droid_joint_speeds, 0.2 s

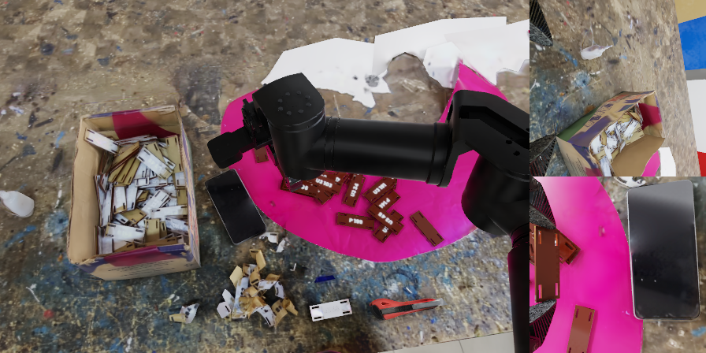R joints -85 -25 98 -91 2 51 76, 504 -105 46, 3 -10 -100, 96 29 0, 79. L joints 24 25 72 -152 -3 76 -94, 264 449 241, 75 -29 -59, -35 -94 2, 95. Camera 153 -17 757, 43 -6 -90, -14 -99 0

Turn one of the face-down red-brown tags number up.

[-0.22, 0.09, 0.46, -0.36, 0.35, 0.01, 0.11, 0.28, 0.00, 0.00, 0.00, 0.00, 0.00, 0.00, 0.00, 0.00]
